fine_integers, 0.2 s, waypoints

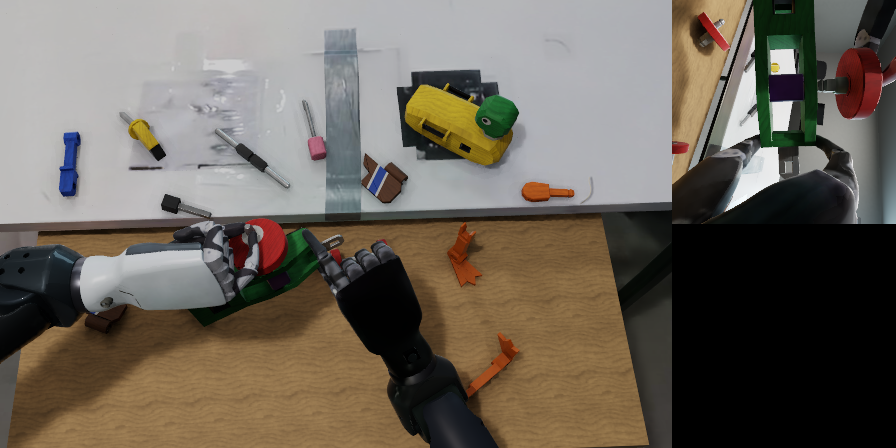R 449 20 127, 74 63 -21, 12 18 98, 51, tips 0 95 172, 1 163 187, -13 98 116, -31 103 119, -51 105 116. L 439 87 199, 65 -61 -45, -56 -79 25, 8, tips 37 97 171, 37 127 181, 37 94 119, 53 96 115, 70 102 111. Camera 126 -17 905, 42 2 -91, 4 -100 0
44937,2007,12666,8123,19175,15052,5119,38,9493,17206,119,16276,18731,-1314,9793,11635,-3083,10281,11900,-5139,10450,11555,43891,8737,19931,22495,-5324,12344,823,3672,9705,17136,3711,12704,18079,3716,9402,11878,5333,9625,11485,7038,10219,11143

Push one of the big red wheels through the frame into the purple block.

44938,2006,12657,8146,19156,15059,159,72,9454,17219,119,16249,18732,-1314,9793,11635,-3083,10281,11900,-5139,10450,11554,43781,8533,19302,22383,-5347,12323,0,3670,9687,17146,3711,12710,18081,3716,9403,11877,5333,9625,11484,7035,10220,11137
